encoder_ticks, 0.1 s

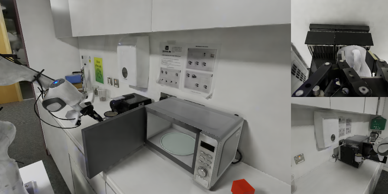R joints -19 -32 34 -162 54 169 -38, 469 35 134, 61 4 -79, -7 100 -1, 40. Camera 97 -785 576, 63 71 -31, 75 -66 2
1831,1689,2431,201,2666,3970,1618,40

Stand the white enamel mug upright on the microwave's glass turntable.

1837,1737,2431,222,2678,4003,1603,39
